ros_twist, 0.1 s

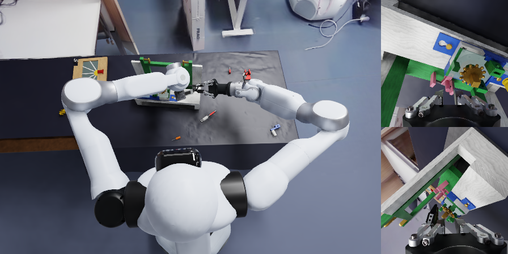R 532 -79 170, 30 89 -33, -73 0 -68, 19. L 593 45 152, 49 17 -86, -25 97 5, 19. Camera -28 -21 1167, 34 -2 -94, -9 -100 -1

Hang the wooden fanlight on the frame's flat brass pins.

right_twist: {linear: {x: 0.000, y: 0.000, z: 0.000}, angular: {x: 0.00, y: 0.00, z: 0.00}}
right_gripper: {position: 0.019}
left_twist: {linear: {x: -0.024, y: 0.051, z: 0.029}, angular: {x: 0.25, y: 0.09, z: -0.59}}
left_gripper: {position: 0.020}
